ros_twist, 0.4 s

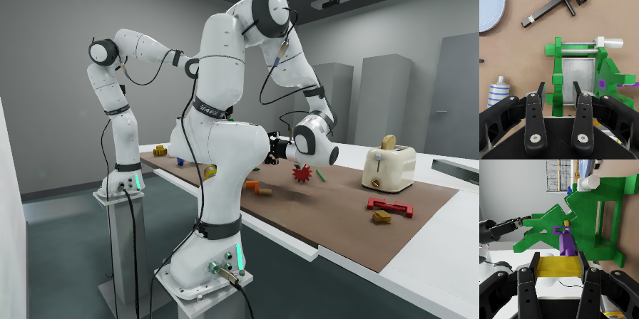R 406 -149 153, -2 100 -2, -2 -2 -100, 51. L 404 107 253, 25 1 -97, 3 -100 0, 39. Camera -346 -914 327, 62 75 -22, 77 -64 0

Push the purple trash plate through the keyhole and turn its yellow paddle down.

right_twist: {linear: {x: 0.000, y: 0.000, z: 0.001}, angular: {x: 0.00, y: 0.00, z: 0.00}}
right_gripper: {position: 0.011}
left_twist: {linear: {x: 0.000, y: 0.000, z: 0.000}, angular: {x: 0.00, y: 0.00, z: 0.00}}
left_gripper: {position: 0.040}
